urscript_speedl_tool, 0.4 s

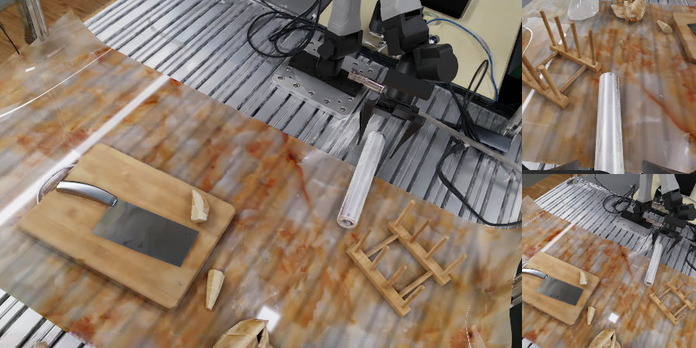R 340 721 630, -33 57 -75, -92 -1 40, 71. Camera 800, 10 80 59, 99 -13 0

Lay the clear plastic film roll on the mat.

speedl(in_tool([-0.023, -0.005, 0.097, 0.01, 0.02, 0.02]), a=5)
rq_move(8)
